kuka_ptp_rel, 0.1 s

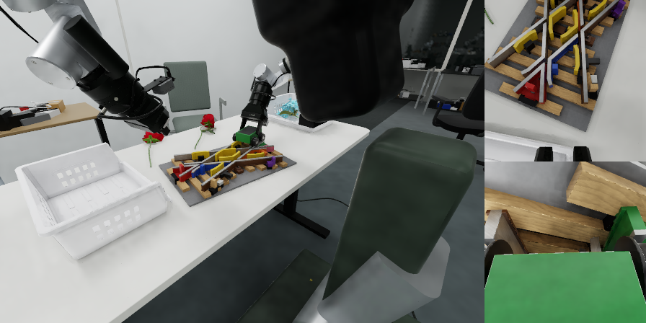R joints -54 -47 56 -58 -109 60 -13, 343 -167 97, -13 57 -81, -97 -23 0, 72. L joints -69 103 -99 -117 -25 -23 19, 243 273 242, 14 -60 -79, -97 -22 0, 16. Camera -295 509 447, 62 -62 -48, -70 -71 0

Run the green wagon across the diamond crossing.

R: PTP_REL {A1 0.01, A2 -0.03, A3 -0.09, A4 0.29, A5 -0.13, A6 0.18, A7 -0.33}
R: GRIP(66.3)
L: GRIP(15.9)
